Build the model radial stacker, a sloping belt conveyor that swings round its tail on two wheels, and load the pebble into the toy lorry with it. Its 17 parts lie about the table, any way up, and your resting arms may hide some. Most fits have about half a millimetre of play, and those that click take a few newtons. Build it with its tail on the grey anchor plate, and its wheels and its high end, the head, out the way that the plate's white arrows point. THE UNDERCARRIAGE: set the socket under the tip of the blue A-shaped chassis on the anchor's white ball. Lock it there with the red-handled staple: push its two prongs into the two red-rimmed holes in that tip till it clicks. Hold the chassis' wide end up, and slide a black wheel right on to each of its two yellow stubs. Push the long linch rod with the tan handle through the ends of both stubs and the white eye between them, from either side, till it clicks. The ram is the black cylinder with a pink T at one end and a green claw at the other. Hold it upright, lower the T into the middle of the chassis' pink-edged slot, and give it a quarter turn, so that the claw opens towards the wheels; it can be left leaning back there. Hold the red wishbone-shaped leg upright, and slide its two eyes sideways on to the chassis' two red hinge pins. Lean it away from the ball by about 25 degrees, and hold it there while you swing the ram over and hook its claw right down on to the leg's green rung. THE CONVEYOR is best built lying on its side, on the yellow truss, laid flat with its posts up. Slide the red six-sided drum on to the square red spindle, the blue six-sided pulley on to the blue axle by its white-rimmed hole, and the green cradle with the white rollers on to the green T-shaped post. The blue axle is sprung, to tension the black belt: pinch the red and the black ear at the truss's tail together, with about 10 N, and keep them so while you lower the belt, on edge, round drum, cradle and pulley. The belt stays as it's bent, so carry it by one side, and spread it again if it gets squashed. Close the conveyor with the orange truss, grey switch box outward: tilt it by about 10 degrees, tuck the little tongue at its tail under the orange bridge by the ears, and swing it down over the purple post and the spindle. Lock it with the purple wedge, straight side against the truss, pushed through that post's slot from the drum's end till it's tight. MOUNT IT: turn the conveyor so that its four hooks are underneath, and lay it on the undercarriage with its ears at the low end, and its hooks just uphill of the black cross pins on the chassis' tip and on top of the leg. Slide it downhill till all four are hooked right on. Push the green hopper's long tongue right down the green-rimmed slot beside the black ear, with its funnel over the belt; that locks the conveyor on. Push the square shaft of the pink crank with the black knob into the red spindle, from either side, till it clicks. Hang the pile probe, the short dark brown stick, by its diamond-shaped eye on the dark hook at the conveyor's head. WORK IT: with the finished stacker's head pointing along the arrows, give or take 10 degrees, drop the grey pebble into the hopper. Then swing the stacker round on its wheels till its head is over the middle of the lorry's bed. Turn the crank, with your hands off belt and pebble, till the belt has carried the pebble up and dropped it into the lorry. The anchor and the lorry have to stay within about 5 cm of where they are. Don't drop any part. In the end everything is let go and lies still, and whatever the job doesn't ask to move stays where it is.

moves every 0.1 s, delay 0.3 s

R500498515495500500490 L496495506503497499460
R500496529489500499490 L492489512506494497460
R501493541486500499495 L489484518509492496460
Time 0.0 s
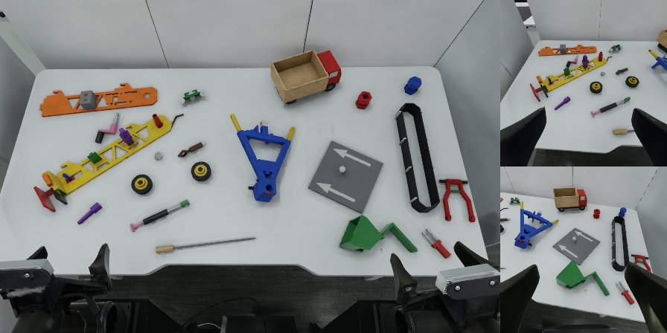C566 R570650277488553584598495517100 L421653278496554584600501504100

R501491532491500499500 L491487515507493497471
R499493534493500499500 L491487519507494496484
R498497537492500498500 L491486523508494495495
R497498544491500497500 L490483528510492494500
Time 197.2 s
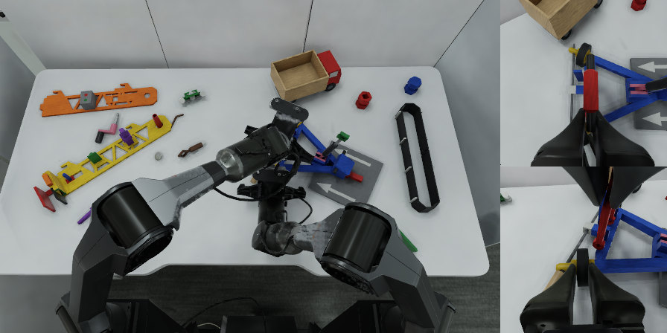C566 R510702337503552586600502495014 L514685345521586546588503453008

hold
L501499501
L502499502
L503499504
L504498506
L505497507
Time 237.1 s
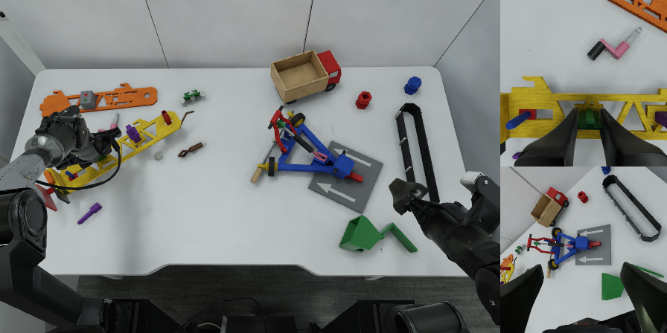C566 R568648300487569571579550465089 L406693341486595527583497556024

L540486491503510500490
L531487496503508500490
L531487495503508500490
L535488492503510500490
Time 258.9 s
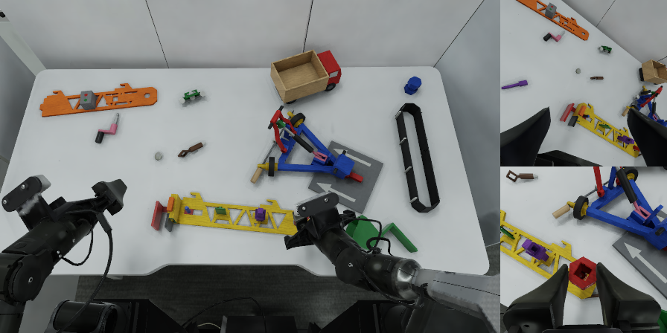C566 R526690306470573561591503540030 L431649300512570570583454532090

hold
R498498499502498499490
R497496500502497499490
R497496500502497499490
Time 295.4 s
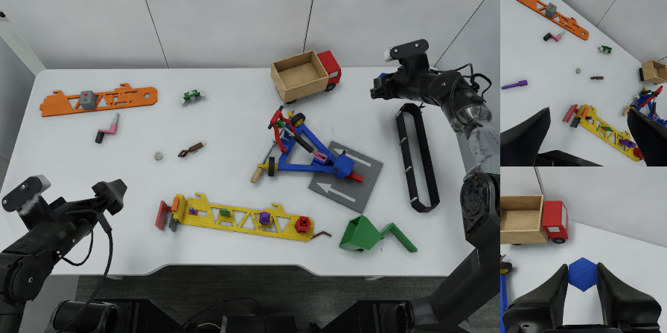C566 R575673380478573564594499534031 L431649300512570570583454532090

R472492484500492501490
R472493483501492501490
R470493481501491501490
R464492478501489501490
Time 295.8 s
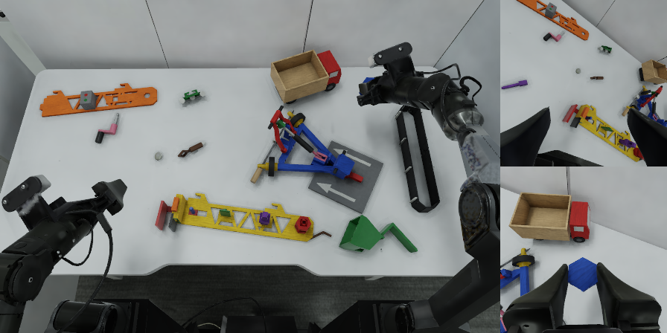C566 R565671376472574561590498543031 L431649300512570570583454532090

R473493485500492501490
R472494483500492501490
R470495481500491501490
R464495476500488501490
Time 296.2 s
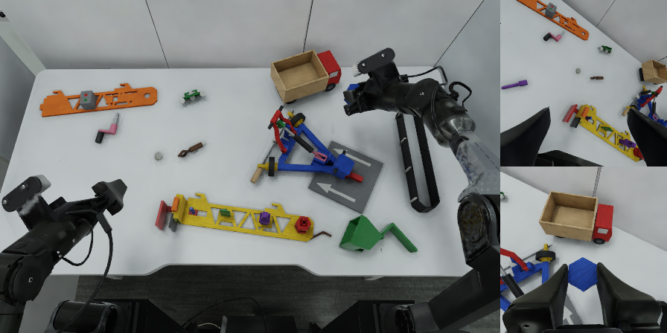C566 R555669370465573558585498553031 L431649300512570570583454532090

R473495483500492502490
R473495482500491502490
R470495479500490501490
R464495475500488501490
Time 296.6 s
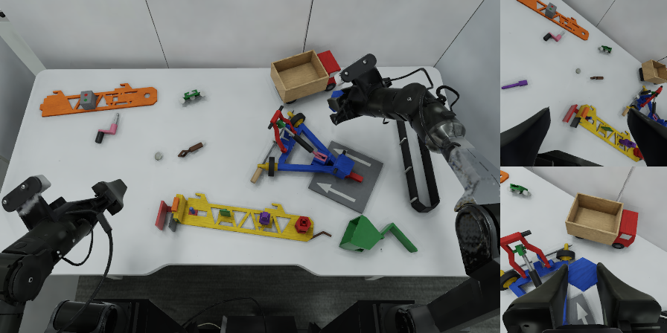C566 R545668365459574554578498562031 L431649300512570570583454532090

R473496480500491501490
R474497480500491502490
R472497478500490502490
R465497473500488502490
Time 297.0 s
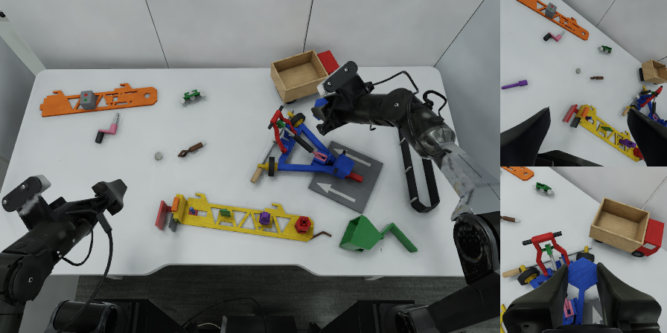C566 R535667359453574549570497571031 L431649300512570570583454532090

R474497480499491501490
R474497479499491501490
R472498477499489501490
R467498472500487501490
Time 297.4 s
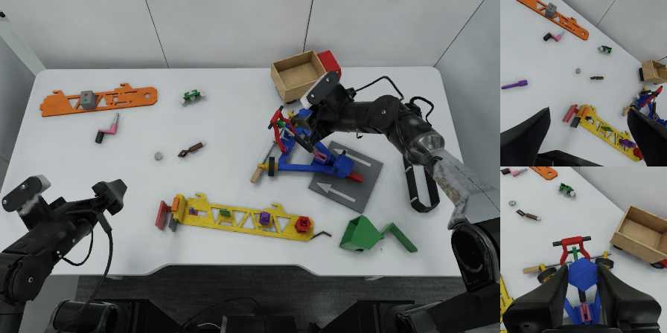C566 R526667352448573543562497579031 L431649300512570570583454532090

R476498478500490501490
R476498477500490502490
R473498476500489502490
R467499471499487502490
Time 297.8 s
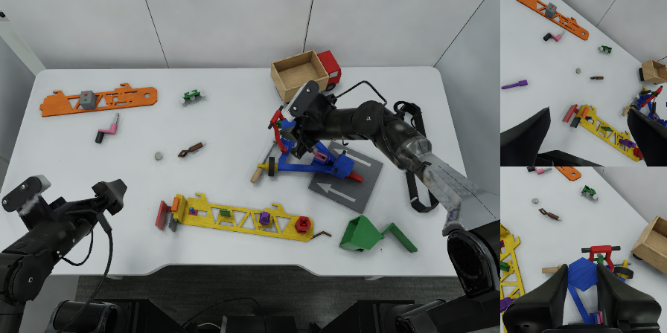C566 R516667346443574536551497586031 L431649300512570570583454532090

R476499478499490502490
R476500477499490502490
R473502475499489502490
R467503470499486501490
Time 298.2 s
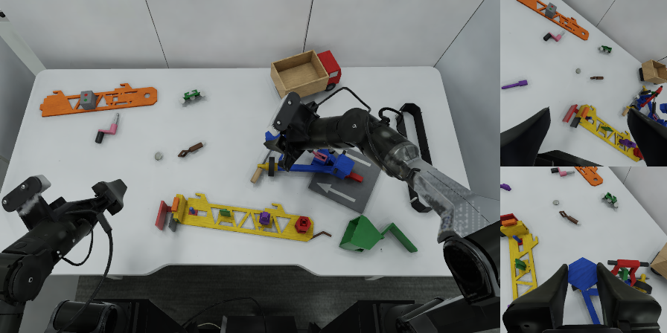C566 R508667339439573530540497592031 L431649300512570570583454532090

R477504478498490501490
R476507478498490501490
R472507477498489501490
R466508473498486501490
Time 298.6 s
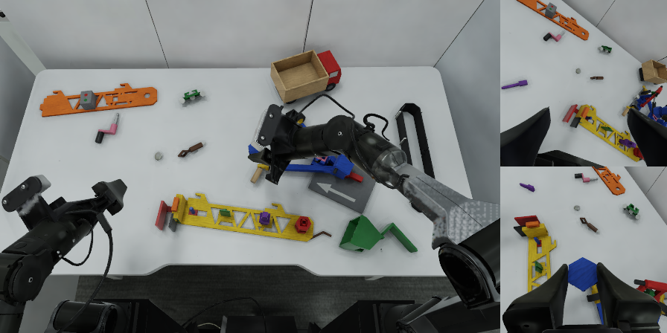C566 R499667331435572522528496596031 L431649300512570570583454532090

R475505481498490501490
R475506482498490502490
R471508481498489502490
R465510477498486502490
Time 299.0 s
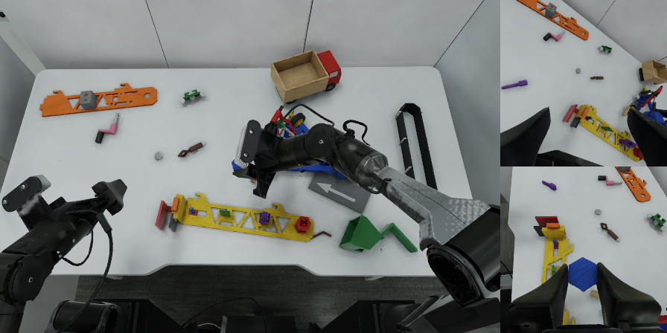C566 R490670324433573512515497599031 L431649300512570570583454532090

R462514476498486502490
R462517478498486501490
R463519481498487501490
R466522487497489501490
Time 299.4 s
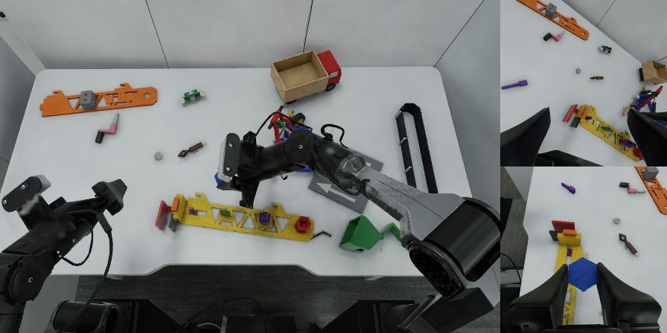C566 R481673318431573503501497600031 L431649300512570570583454532090

R470522492497491502490
R475521495497493502490
R480517497497495501490
R484513497498496501490
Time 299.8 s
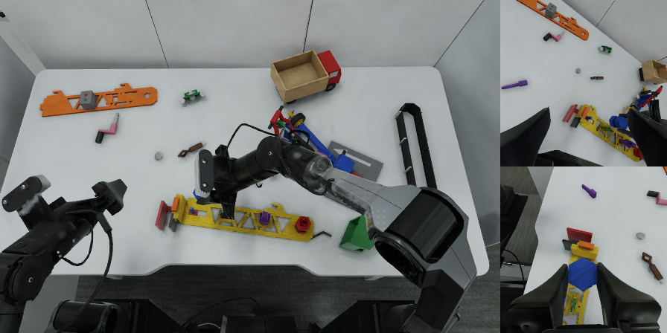C566 R470680313432573492487498599031 L431649300512570570583454532090

R489507498498497501490
R493507498
R495507499
R496508499
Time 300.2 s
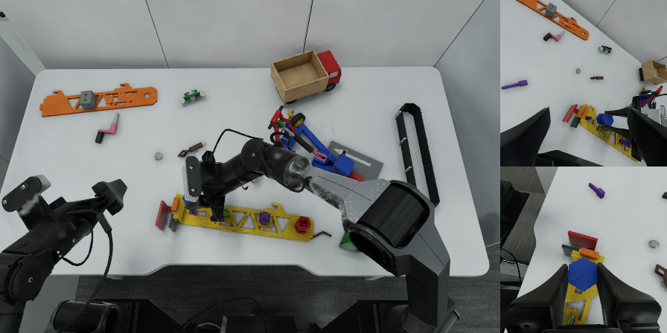C566 R464686312432573487481499598031 L431649300512570570583454532090

R495508499
R495508500
R495508500498500502490
R496507502
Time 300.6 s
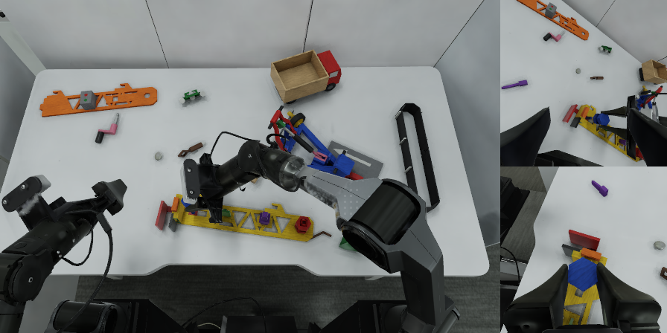C566 R463689312433573486479500598031 L431649300512570570583454532090

R496504502
R497501502
R498499503
R498499503
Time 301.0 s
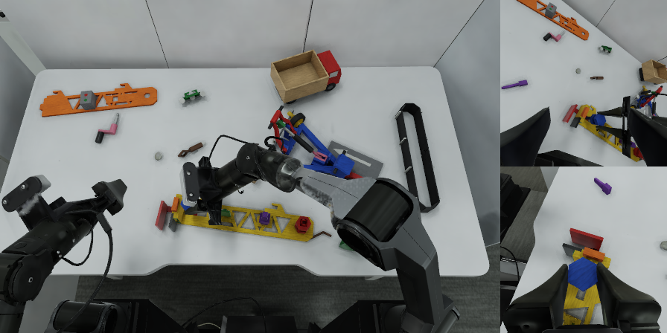C566 R462691311433572484478501598031 L431649300512570570583454532090

R498499503
R498499502
R499499502
hold
hold
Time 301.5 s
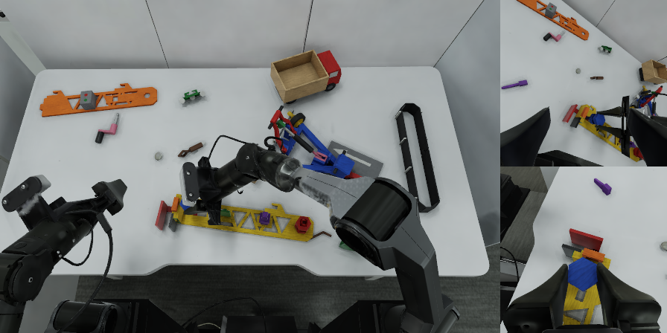C566 R462692311432572484478501598031 L431649300512570570583454532090

hold
hold
R500502501500500499490
R500504503
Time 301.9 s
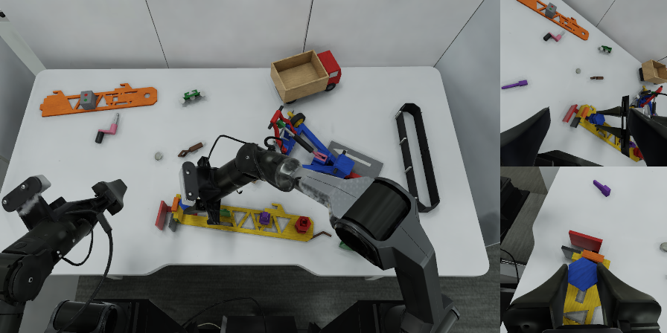C566 R461691311431571484479501598031 L431649300512570570583454532090

R501503503
R502503501
R502501501
R502501501
R502501501
R502501500
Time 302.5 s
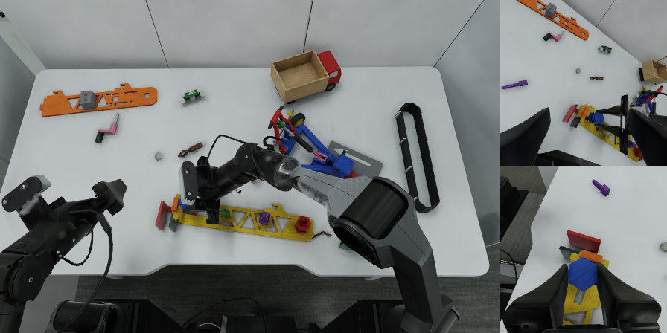C566 R461692312431571484479501598031 L431649300512570570583454532090

R502501500
hold
hold
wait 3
R501500499
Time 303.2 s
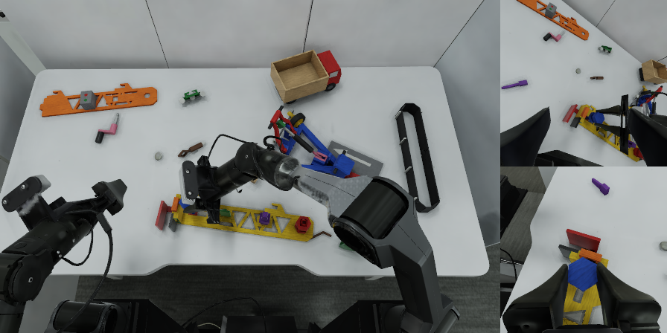C566 R461692312432572484479501598031 L431649300512570570583454532090

R502500499499500499490
R501504499
R501507499
R500508500
R500509500
R500509500
R499508501
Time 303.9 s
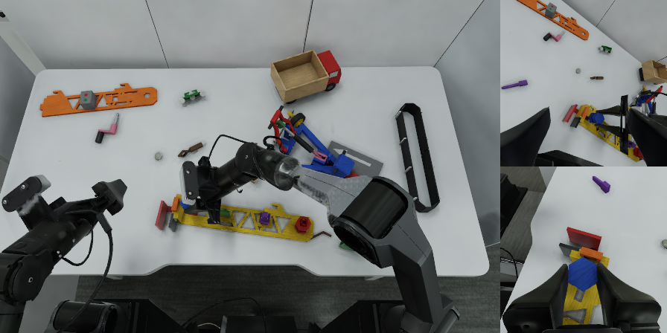C566 R461693312433572484479502598031 L431649300512571570583454532090

R499508501
R500507501
R500505501
R500504501
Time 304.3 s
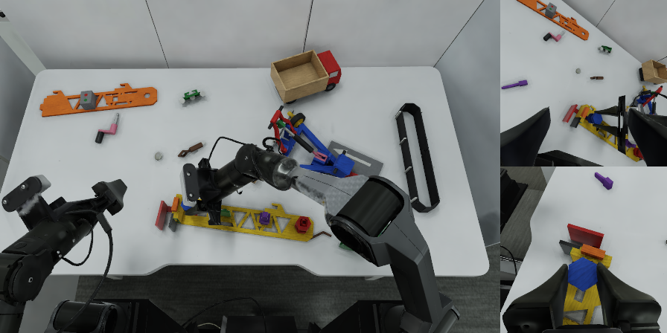C566 R461695312433572483478502597031 L431649300512570570583454532090

R500503501
R500503501
R500503501
R500503501
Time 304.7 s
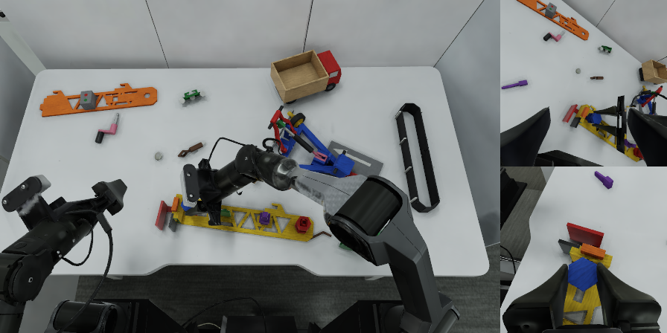C566 R461696312433572483478502597031 L431649300512570570583454532090

hold
hold
hold
hold
R500504500
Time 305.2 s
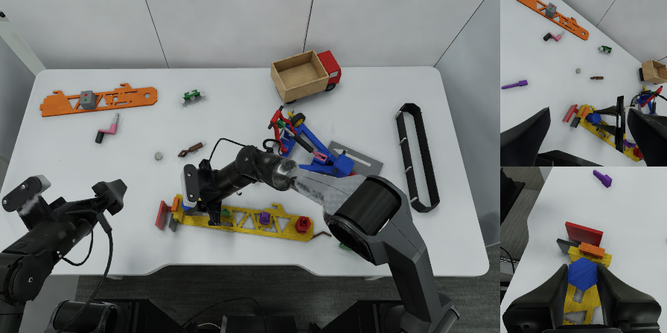C566 R461697312433572484479502598031 L431649300512570570583454532090

R500509500
R500508500
R500509500
R500508500
R500508500
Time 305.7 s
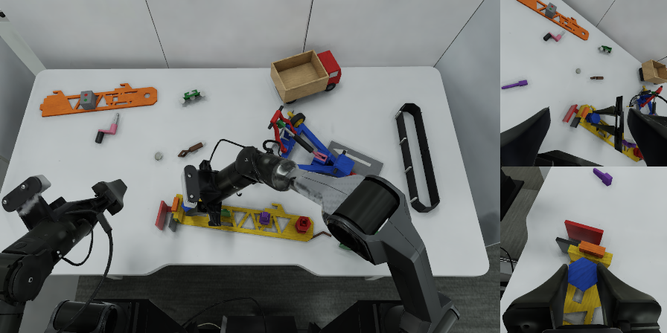C566 R461698312433572484479502598031 L431649300512570570583454532090

R500508500
R500508501
R500509500
R500506500
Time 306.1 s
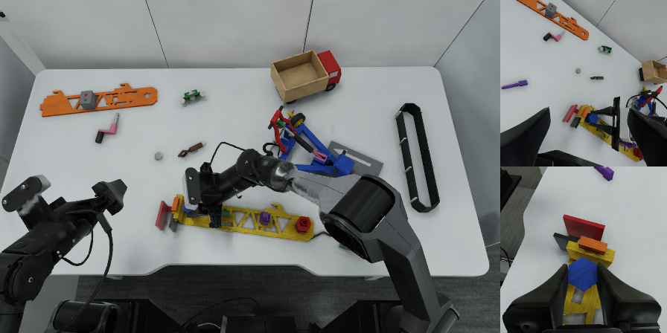C566 R461701312433572484479502598031 L431649300512570570583454532090

R500503500
hold
hold
hold
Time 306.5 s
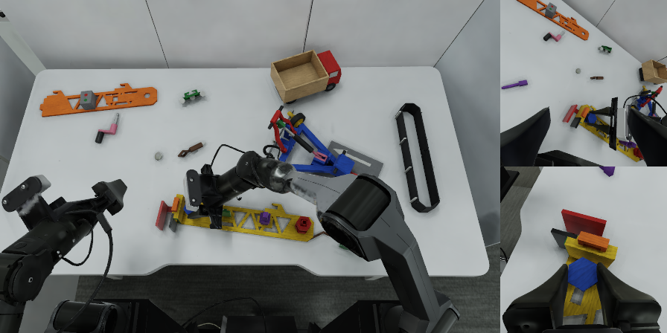C566 R461703312433572484479502598031 L431649300512570570583454532090

R500501500500500500514
R500501500500500500512
R500501500500500500510
hold
hold
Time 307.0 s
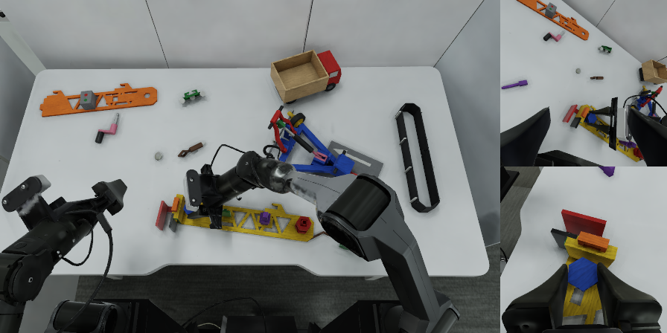C566 R461703312433572484479502598036 L431649300512571570583454532090

hold
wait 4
R506493501 L500495514499499502470
R513487503 L500490528497498504470
R517481504 L499485540496497506483
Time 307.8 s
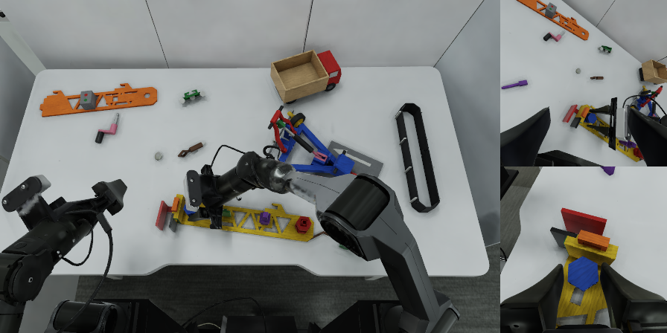C566 R461704312433572484479502598041 L431649300512571570583454532090

R520473506501500500500 L500486546498497506500
R521469506 L502489548498498506500
R523469506501501499500 L504492548498499506500
R526467507502503499540 L506495548498499506500
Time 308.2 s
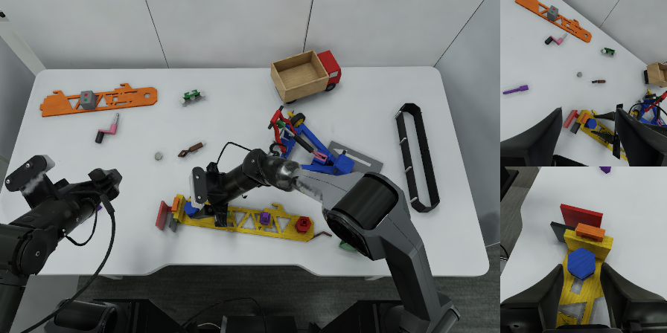C566 R465702313433572484481503598041 L431647307508574567584459536061

R529466507503504498540 L507498547499499506500
R530465508503505498535 L508500547499499506500
R532466507503505497515 L509504547499499505500
R533467506503506497505 L510504547499499505500
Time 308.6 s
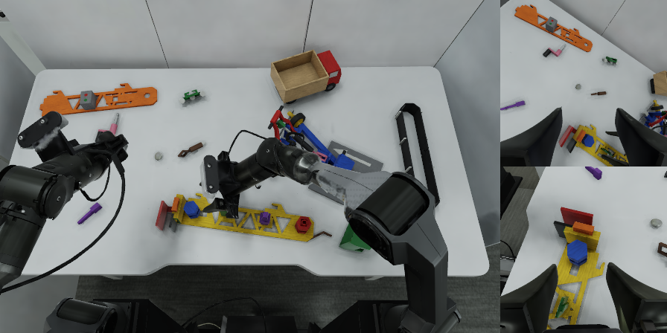C566 R473692316433573488484501599065 L432645322501578563586467539061

R534468505503506497500 L511506546500500505500
R536469504503506497500 L512510544500500505500
R537470503504507497500 L513512543500500506500
R538471502504507496500 L514514543500500505500
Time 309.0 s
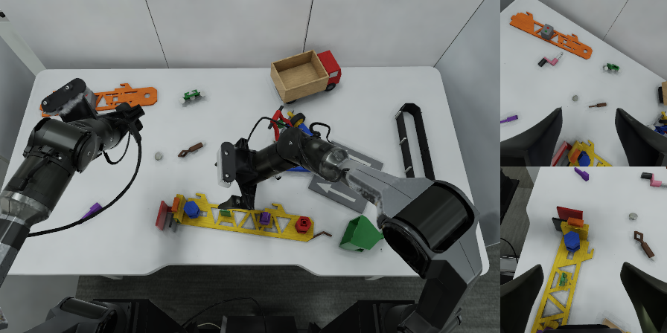C566 R482682319434575495491498600090 L435648337496580560587474542061

R538473501504508496500 L515516542500501505500
R539474500504509496500 L515518540500501505500
R540476499504509496500 L516519539500501505500
R541477498504510496500 L516521537501501505500
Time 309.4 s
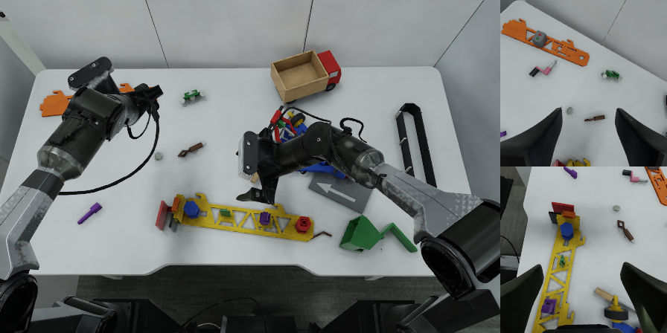C566 R494672321436576504499494600090 L439653350491581558588480542061

R542477497504510496500 L517523536501501505500
R542478496504511496500 L517524535501501505500
R543480494505511495500 L517526534501502505500
R543482493505512495500 L518527532501502505500
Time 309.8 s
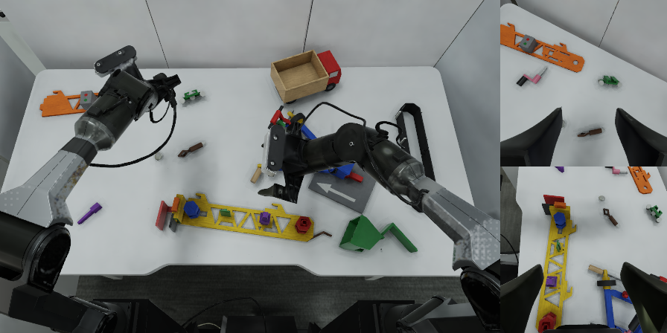C566 R507664321439578514510490599090 L443661361486581556590486542061

R543483493505513495500 L518528530501502504500
R544485492505514495500 L518529529502502504500
R545486491505514495500 L518531527502502504500
R545487490505514496500 L518531526502502504500
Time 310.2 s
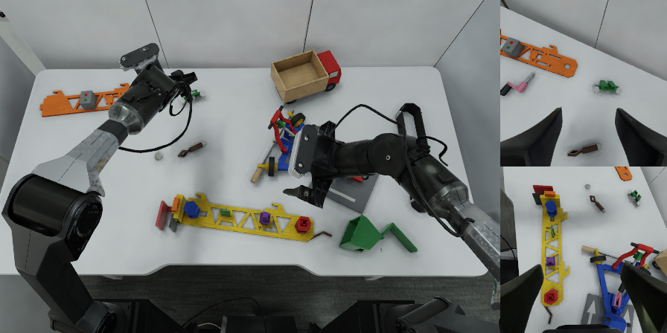C566 R520658318445580525522485596090 L448671371482581556591491541061

R544488489506514496500 L519533524501502504500
R542489487506515496500 L519534523501502504500
R541491487506515495500 L518534521501502504500
R543492486506516495500 L513522514502502503500
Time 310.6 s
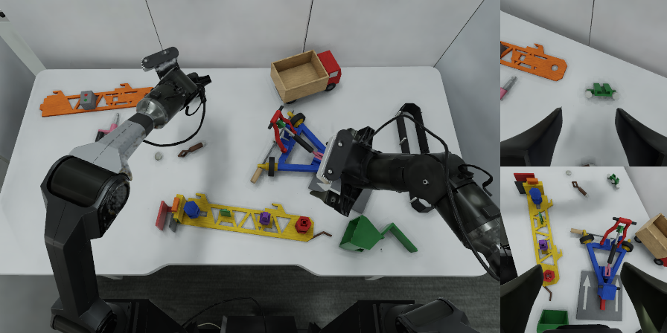C566 R534653315453580537535479591090 L452683379479581556592496540061

R545493485507517496500 L508509508
R539494487506515496500 L505499505
R537495487506515496500 L504495504
R535496487506515497500 L504496504
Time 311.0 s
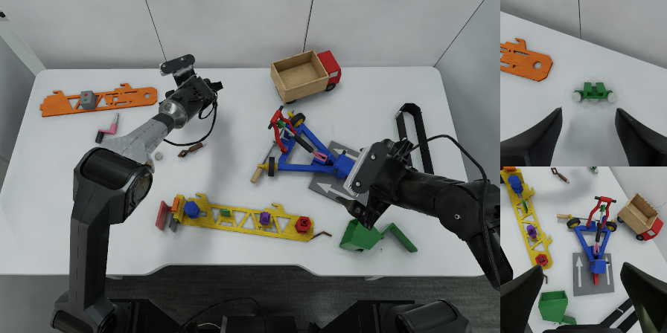C566 R546650310463579549549472582090 L456694384477580555592500538061

R533497487506515497500 L504497503
R524497491504511498500 L503498502
R520497493504509498500
R518497493504508498500
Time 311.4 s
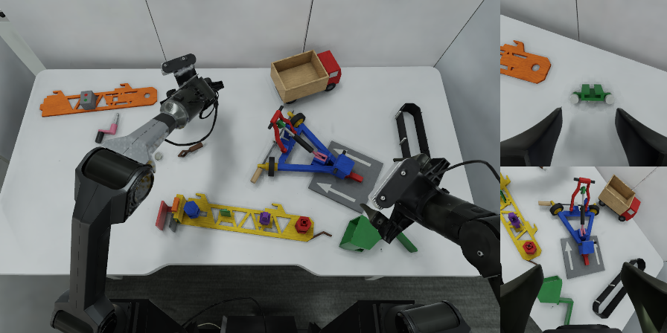C566 R557649306474577559560465572090 L457693385477579557593500538061

R517498493504508498500
R515498494503507498500
R514498495503506498500
R513498496503506498500
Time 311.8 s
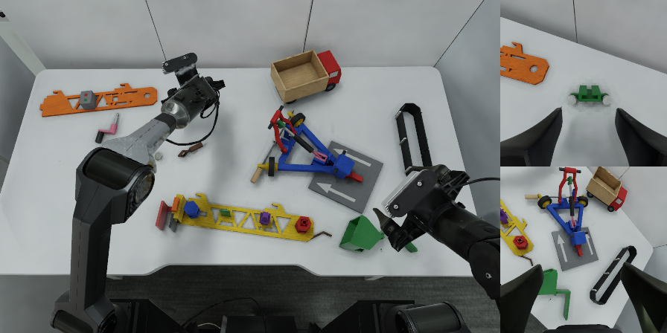C566 R563649303481575564566462564090 L457693385477579557593499537061

R512498496503505498500
R512498496503505499500
R510498497503504499500
R507498498502503499500
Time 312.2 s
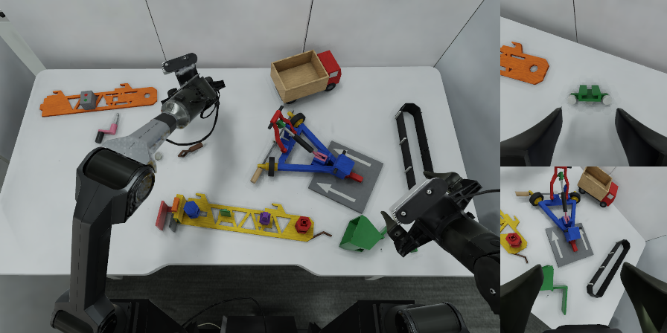C566 R567648301486573567570459559090 L457693385477579557593499537061

R503497499
R502497500
R502497500
R502497500
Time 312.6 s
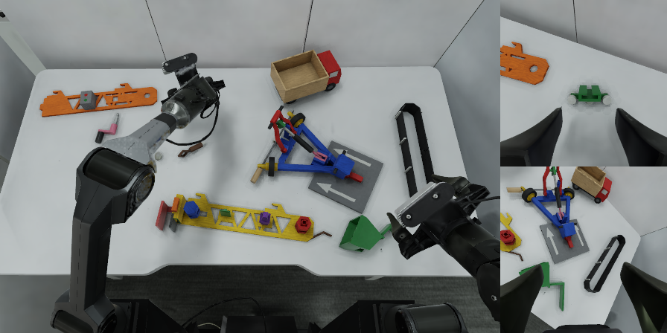C566 R569648300489572569571458556090 L457693385477579557593499537061

R502497500
R501498500
hold
hold
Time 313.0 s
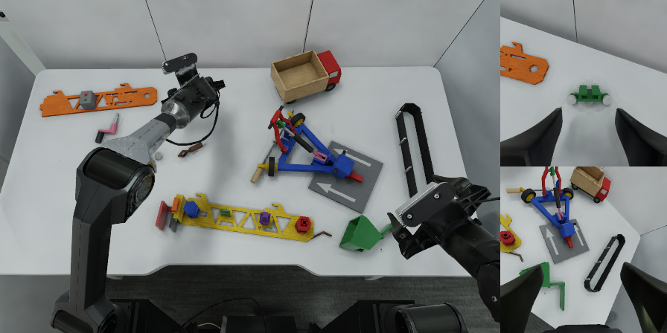C566 R569648300489572569572458555090 L457693385477579557593499537061

hold
hold
L498508506
L497514511
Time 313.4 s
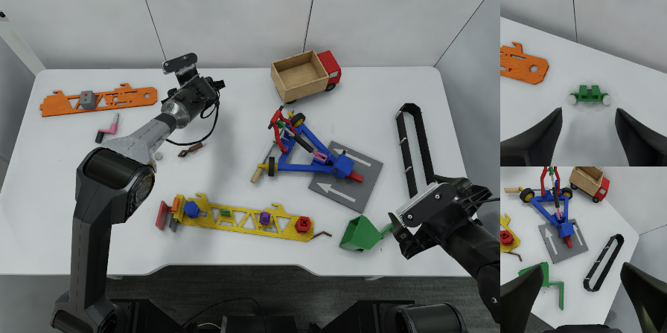C566 R570648300490571569572457554090 L457693385477579557593499537061

L497513510
L497513509501500500500
L494511510
L494510510
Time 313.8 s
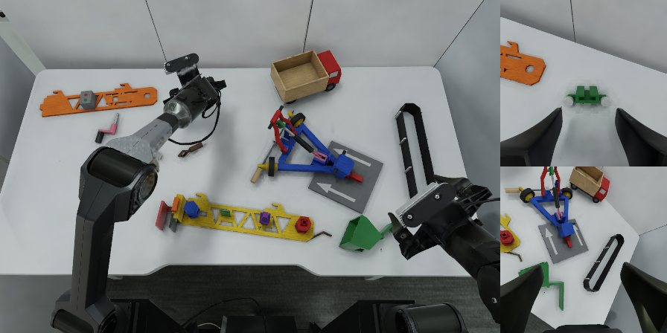C566 R570648300490571569572457554090 L458695387478579557593499537061

L494508509
L494506507
L495505507
L495506507
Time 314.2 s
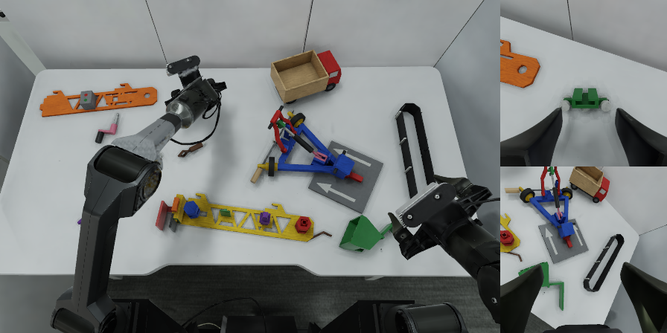C566 R570648300490571569572457554090 L458699389478579558593499537061

L495505506
L495505505
L495504505
L496502504500501499483
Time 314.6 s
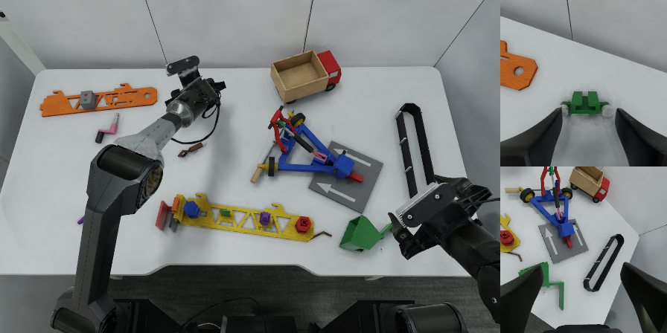C566 R570648300490571569572457554090 L457701391478578558593499537061

L496501503500501500483
L497500502500500500491
L498500501
L498500501
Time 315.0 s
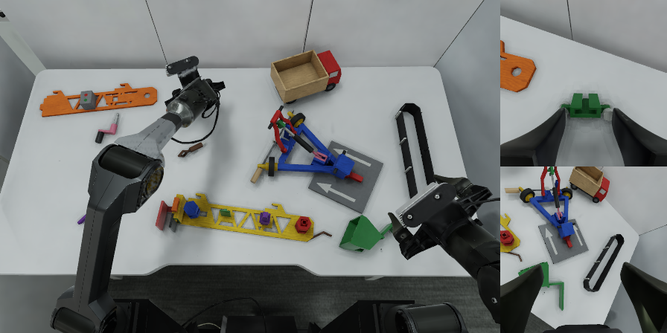C566 R570648300490571569572457554090 L456702392478578558593499537050

L497501500
L497501500500500500460
L498501500500500500460
L499501499499500500466
